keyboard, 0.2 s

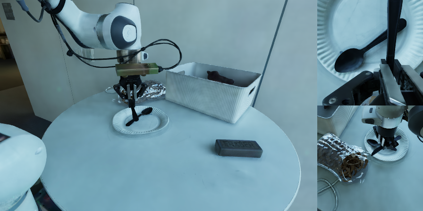R -103 291 602, 0 100 0, -94 0 -33, 15. Camera 354, 1 44 90, 100 -3 0

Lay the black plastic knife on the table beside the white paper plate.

> a13 s3 e3 x15
